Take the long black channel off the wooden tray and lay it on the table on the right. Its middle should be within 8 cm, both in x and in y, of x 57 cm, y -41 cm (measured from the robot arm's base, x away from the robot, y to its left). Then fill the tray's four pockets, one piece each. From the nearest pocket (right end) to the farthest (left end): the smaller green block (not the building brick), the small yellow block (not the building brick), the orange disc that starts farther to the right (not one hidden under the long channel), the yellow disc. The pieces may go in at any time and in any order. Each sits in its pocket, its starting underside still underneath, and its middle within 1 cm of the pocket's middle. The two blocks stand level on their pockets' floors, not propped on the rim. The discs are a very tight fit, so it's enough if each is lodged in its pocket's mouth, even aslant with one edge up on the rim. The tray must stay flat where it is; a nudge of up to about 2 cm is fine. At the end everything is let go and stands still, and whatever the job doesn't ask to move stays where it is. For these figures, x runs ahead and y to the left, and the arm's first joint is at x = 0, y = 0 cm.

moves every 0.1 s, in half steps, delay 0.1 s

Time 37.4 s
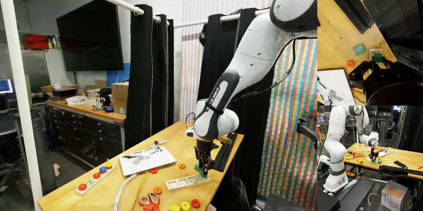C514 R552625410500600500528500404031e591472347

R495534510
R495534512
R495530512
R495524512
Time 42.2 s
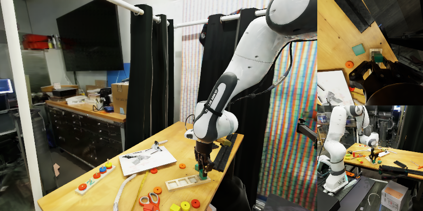C514 R551627410500600499528499404031e590473348

R496520514
R496518516
R496518516
R496518514
R498518513
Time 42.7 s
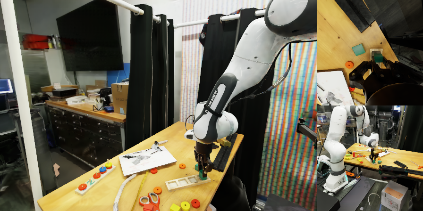C514 R551627410499600499528499404031e590474349

R499518511
R499518511
R500518508
R500504508
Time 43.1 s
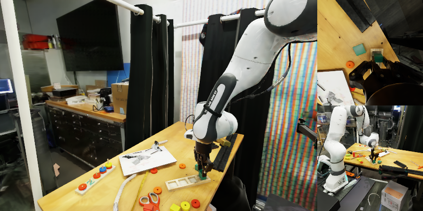C514 R550627411499600500527500404031e589474349

R502488506
R500462508
R500440513
R502444508
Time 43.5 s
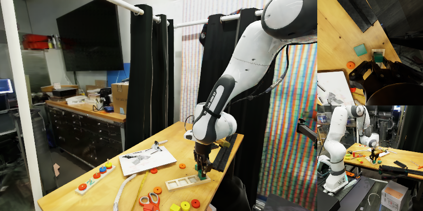C514 R550628412499600500528500404031e589474350

R506450500
R508462493
R509470489
R511474488
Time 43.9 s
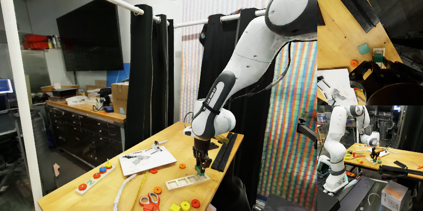C514 R549625414499600501528501404031e590473348

R511474488
R510476491
R506480492
R506490492
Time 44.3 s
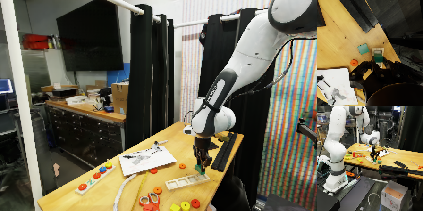C514 R550622413500600500528500404031e591472347

R504498493
R503504495
R499504498
R496504501
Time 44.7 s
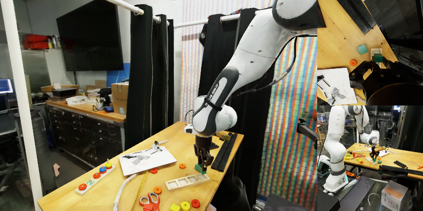C514 R551621412500600499527499404031e591471345

R495502504
R495502504
R495502504
R495502504
R495502504
R495502504
R497502503
R497502505
R497502505
R499502502
R499504502
R498504501
R498504501
R497514505500496500490
R498526507
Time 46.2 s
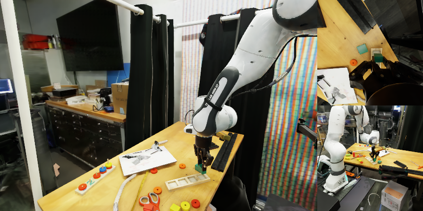C514 R551621412500600500528500404031e591471346

R498524507
R499528504
R499526504
R501526504
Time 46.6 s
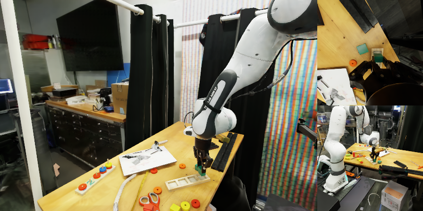C514 R550625413499600500529500404031e590473348

R501518504
R503518503
R504518505
R504520505
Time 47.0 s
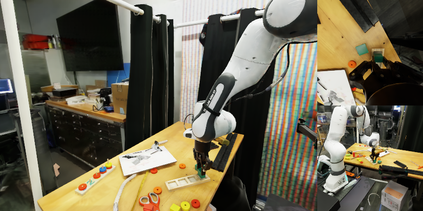C514 R550627413499600499529500404031e589474350

R504518505
R506514505
R506508505
R506504505
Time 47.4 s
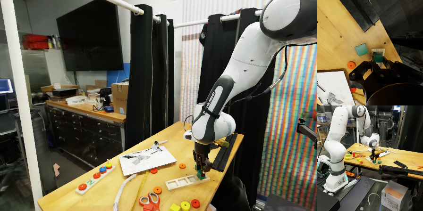C514 R550629413499600499529500404031e589475351

R506502505
R506502505
R506502505
R506502505
R505502503
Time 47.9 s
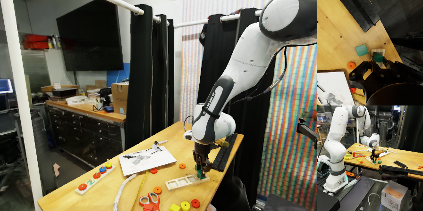C514 R550629413499600500529500404031e589476352

hold
hold
hold
hold
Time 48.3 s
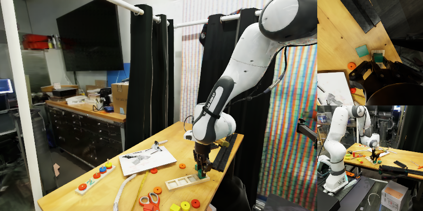C514 R551629413500600500530500405031e589476352

hold
hold
R499500498500500500517
R498498499500500500517
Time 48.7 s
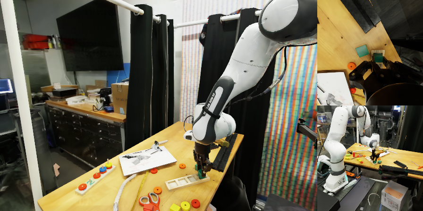C514 R551629413500600500530500405031e589476352

R499498498500500500517
R498498499500500500511
R498474501
R498452501
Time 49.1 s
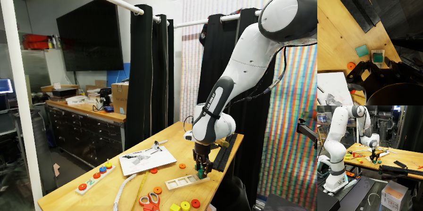C514 R551630413500600500530500405048e589475351

R484426517500502500500
R472404531498504499500
R454416547498506499500
R442438557498508501500
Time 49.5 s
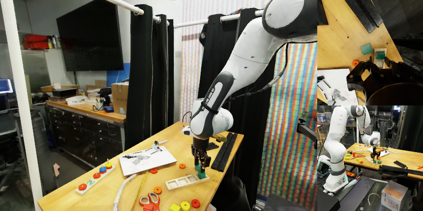C514 R547621419500600501529501404048e589474350

R434466559496508501500
R450486542494506500500
R451504544494504500500
R453512545494504500500
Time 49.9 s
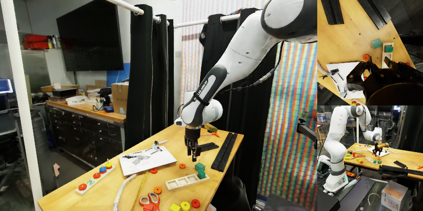C514 R540616427500600502526502403048e587476351

R453512545494506500500
R456510542494506500500
R466506531496504499500
R475512522
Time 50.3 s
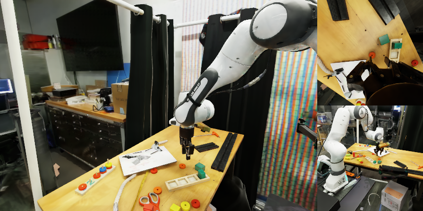C514 R534618434500600502524502403048e584480356

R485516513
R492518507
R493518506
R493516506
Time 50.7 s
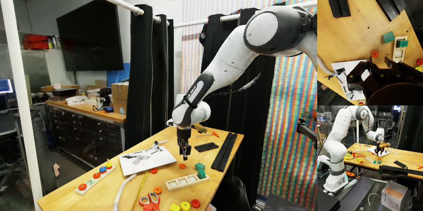C514 R532621436500600501523501403048e582483358

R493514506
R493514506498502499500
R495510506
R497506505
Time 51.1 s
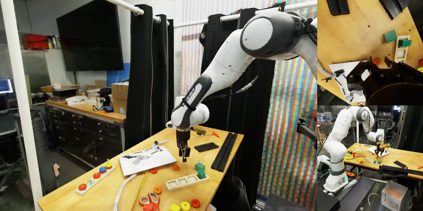C514 R531624436500600501523501403048e581485360

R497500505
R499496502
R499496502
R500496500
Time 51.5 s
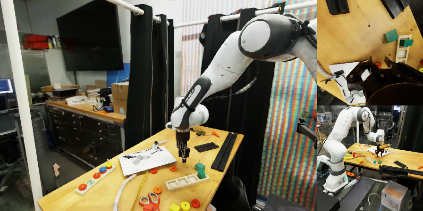C514 R531625437500600501522500403048e581486361

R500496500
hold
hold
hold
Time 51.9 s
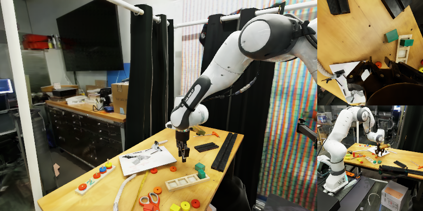C514 R530624437500600501522500403048e581486361

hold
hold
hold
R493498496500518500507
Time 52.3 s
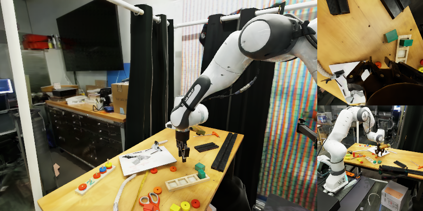C514 R531624437501600500522500403048e581486360

R486498494500534500507
R480498489498546501506
R475498487499552502500
R473498487499554502500
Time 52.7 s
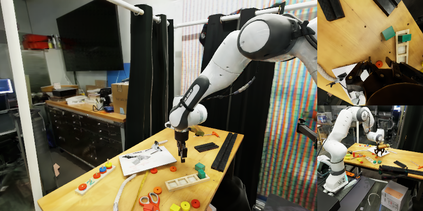C514 R529624436501600500503500400055e579486359

R476498489499556502500
R476500489499558502500
R476500489499558502500
R476500489499558502500
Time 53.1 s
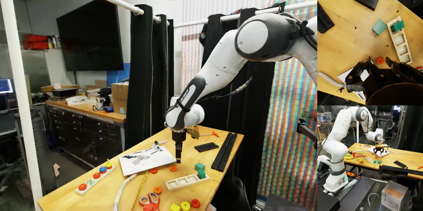C514 R525624434501600500475501403055e576486357

R476500489499558502500
R476502489499558502500
R476504489499556502500
R476510489499556502500
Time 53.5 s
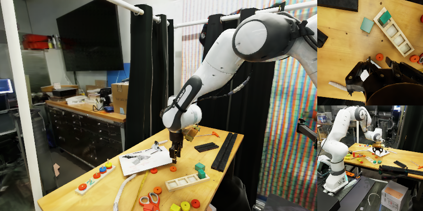C514 R522623433501600500448501415055e573486355

R478514490499558502500
R481522491499556502500
R481528493499554502500
R487536498499538502500
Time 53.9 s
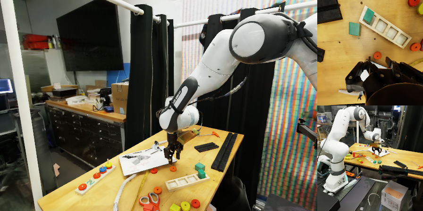C514 R519625431502600500426501432055e570487354

R490540501501522504500
R493540504501512504500
R496536507501506504500
R496530507501504504500
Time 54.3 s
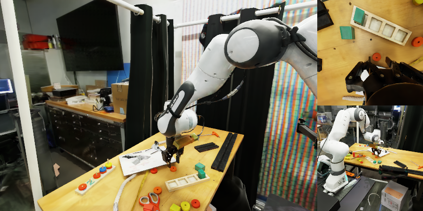C514 R518630430502600499421501439055e568489355

R494526508
R493526506502504506500
R493526506502504506500
R495520504
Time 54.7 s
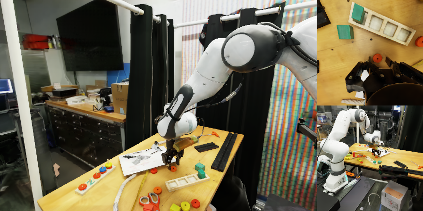C514 R518633430502600499420501439055e567491356

R495514504
R495510504
R495506504
R495506504
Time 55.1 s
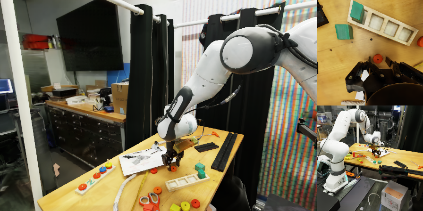C514 R518634431502600499420501440055e566492357

R496506501
R498506501
R499504498
hold
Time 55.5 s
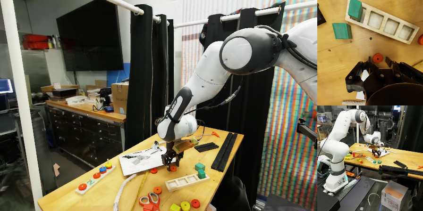C514 R518635431500600500419500441055e566492357

hold
hold
R499498498500496500460
R501498498500498500460
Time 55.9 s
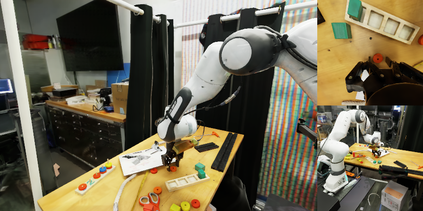C514 R517635431500600500420500440053e566492357

R502498499500498500460
R502498499500500500460
R502498499500500500464
R502498499500500500464
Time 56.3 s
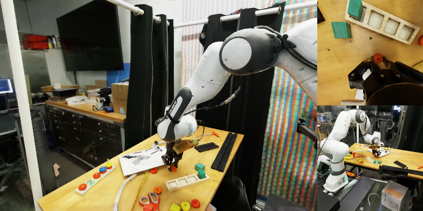C514 R517635431500600500420500440036e566492357

R502498499500500500464
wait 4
R501476498
R501452498
R502440493499482498490
R507434488498466499490
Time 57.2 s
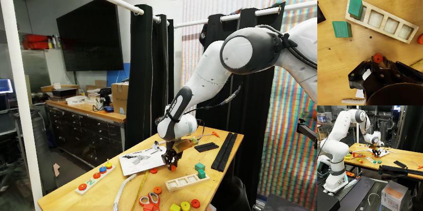C514 R517632432499600501421500439036e567491356

R515438475497454497490
R519444465497448497490
R524454455499446496490
R526462448498444494490
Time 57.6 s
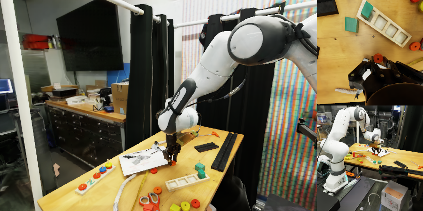C514 R517624430498600501438499421036e571486354

R527470444498444494490
R526476442499444496490
R527480444499444496490
R528484446499444498490
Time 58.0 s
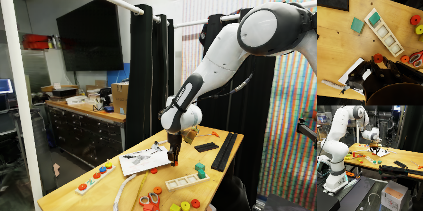C514 R520622422500600499463499407036e575481351

R526486448502444499490
R526490448502444499490
R526490448502444499490
R524492449502446499490
